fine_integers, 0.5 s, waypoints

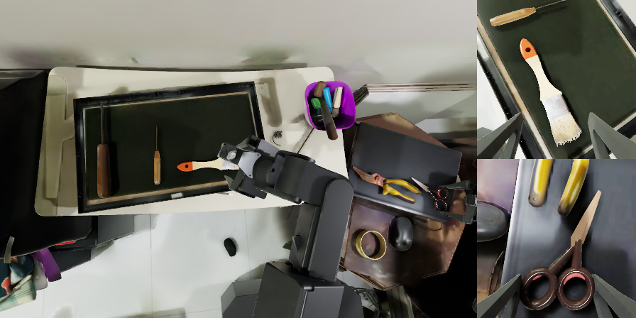R 525 -376 77, 22 46 -86, 96 -26 11, 70. L 653 248 237, 34 49 -81, 89 -44 11, 67. Camera 562 302 768, 18 -11 -98, -9 -99 10
52465,-37592,7669,-22108,-17512,-7031,6971,65346,24832,23675,-23336,-15064,-8415,6699

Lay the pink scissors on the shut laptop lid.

52429,-37567,7267,-22183,-17561,-6805,6269,65228,23708,23194,-23606,-14643,-8264,6692
